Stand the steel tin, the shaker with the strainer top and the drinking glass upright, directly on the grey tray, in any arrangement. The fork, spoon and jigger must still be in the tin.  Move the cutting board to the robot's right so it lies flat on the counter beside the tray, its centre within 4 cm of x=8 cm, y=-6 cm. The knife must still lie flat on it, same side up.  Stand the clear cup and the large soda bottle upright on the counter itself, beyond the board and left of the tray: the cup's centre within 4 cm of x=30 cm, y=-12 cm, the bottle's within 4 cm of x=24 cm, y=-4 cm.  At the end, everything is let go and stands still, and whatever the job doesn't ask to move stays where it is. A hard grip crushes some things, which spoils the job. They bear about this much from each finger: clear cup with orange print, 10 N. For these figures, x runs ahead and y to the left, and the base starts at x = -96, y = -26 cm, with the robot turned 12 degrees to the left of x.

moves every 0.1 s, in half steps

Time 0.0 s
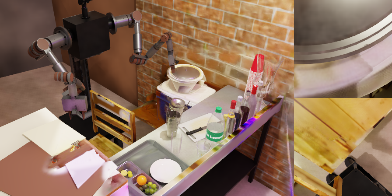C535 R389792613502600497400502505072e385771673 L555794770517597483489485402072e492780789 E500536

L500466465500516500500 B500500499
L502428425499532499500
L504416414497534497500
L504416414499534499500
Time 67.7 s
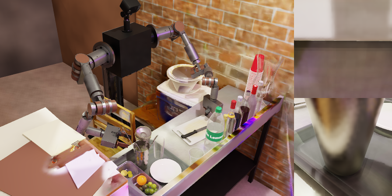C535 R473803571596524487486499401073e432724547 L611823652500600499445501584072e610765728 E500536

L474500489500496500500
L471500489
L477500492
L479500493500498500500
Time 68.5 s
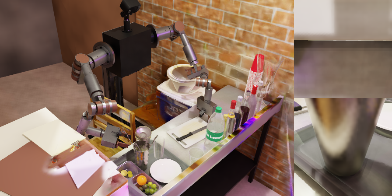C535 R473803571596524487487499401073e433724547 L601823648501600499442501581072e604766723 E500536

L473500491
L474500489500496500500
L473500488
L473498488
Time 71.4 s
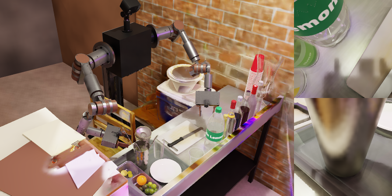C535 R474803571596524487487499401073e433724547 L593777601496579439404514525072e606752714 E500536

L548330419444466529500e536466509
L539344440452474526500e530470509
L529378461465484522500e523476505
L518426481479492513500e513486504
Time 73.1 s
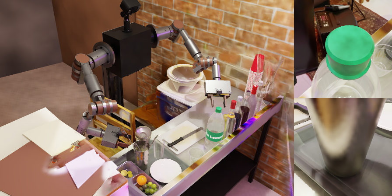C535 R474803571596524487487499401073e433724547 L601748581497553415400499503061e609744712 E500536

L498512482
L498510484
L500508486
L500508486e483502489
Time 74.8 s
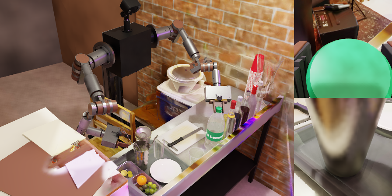C535 R474803571596524487487499401073e433724547 L600752575497554416400499503038e604743708 E500536

L500478500
L500474500
L500482500
L500494500
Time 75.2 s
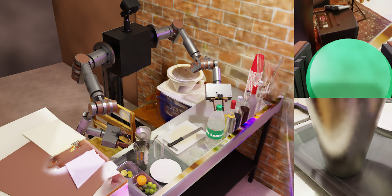C535 R474803571596524487487499401073e433724547 L600749575497554416400499503038e604741707 E500536

hold
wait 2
L489500497
L476502496
L470504496
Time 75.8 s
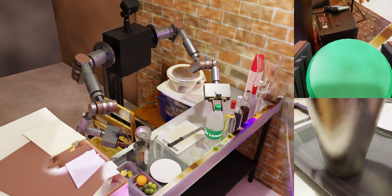C535 R474803571596524487487499401073e433724547 L598749574497553415400499503038e603741707 E500536

L473504496
L473502496
L470502496
L477502498
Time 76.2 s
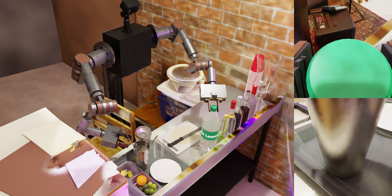C535 R474803571596524487487499401073e433724547 L592749573497553416400500503038e600742705 E500536

L480502498
L476502496
L470502496
L470504496
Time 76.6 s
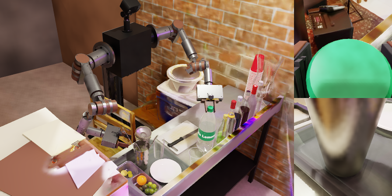C535 R474803571596524487487499401073e433724547 L587750573497553415400500503038e598743704 E500536

L473504496e496492496
L473502496e497490494
L482502499
L487506499
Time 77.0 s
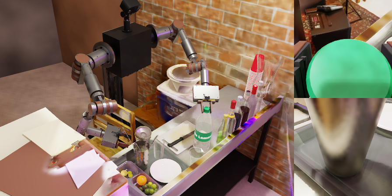C535 R474803571596524487487499401073e433724547 L582751572497553416400500503038e597743704 E500536

L489510497
L493508499501500501523
L497502500501500501523
L500500500500500500515
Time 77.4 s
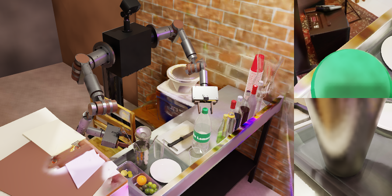C535 R474803571596524487487499401073e433724547 L581751572497553416400499503060e596743704 E500536

hold
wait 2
L500484525
L501466551
L501462557
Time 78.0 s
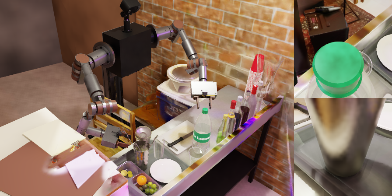C535 R473803571596524487487499401073e433724547 L580746578496553415400500504060e599744705 E500536

L504462557e536500523
L503434531e526468502
L504406507
L500392497500500500512
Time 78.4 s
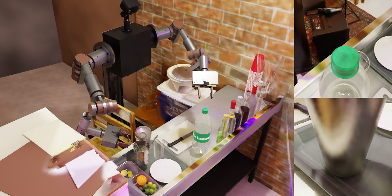C535 R474803571596524487487499401073e433724547 L581731584497554416400499503064e604738706 E500536

L499392499500500500512
L499436499
L500480500e491496494
Le493508499
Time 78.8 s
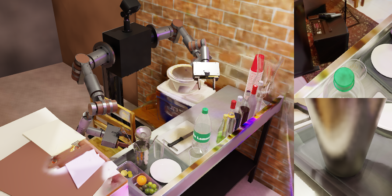C535 R474803571596524487487499401073e433724547 L581719584497553415400499504072e603729703 E500536

hold
hold
hold
hold
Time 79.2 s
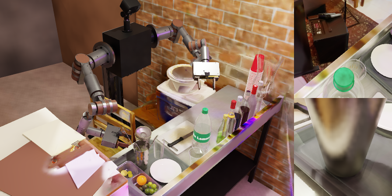C535 R474803571596524487487499401073e433724547 L581719584497553415400499503072e603729703 E500536

hold
hold
hold
hold
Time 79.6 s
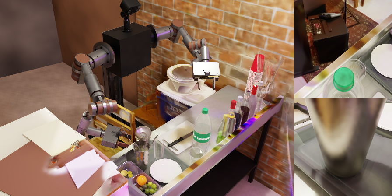C535 R474803571596524487487499401073e433724547 L581719584497553415400499503072e603729703 E500536

hold
hold
hold
hold
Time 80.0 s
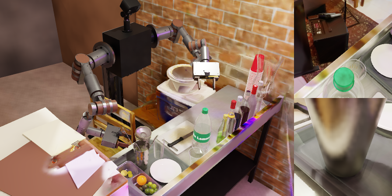C535 R474803571596524487487499401073e433724547 L581719584497553415400499503072e603729703 E500536

done
